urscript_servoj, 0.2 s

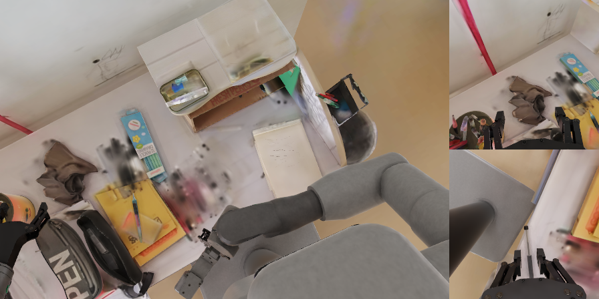R joints 29 6 -85 -100 -48 53 79, 141 120 45, -8 21 -98, 83 56 5, 23. L joints 29 32 -46 -112 -13 38 -59, 360 444 221, 76 -28 -59, -36 -93 -1, 72. Camera 173 77 1058, 18 -7 -98, -37 -93 0
servoj([0.5066, 0.1130, -1.4818, -1.7430, -0.8369, 0.9189, 1.3873]) # right
rq_move(176) # right
servoj([0.5120, 0.5566, -0.7955, -1.9477, -0.2183, 0.6687, -1.0257]) # left
rq_move(0) # left

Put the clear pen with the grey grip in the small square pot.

servoj([0.5728, 0.0666, -1.5455, -1.6952, -0.7577, 0.9488, 1.3676]) # right
rq_move(172) # right
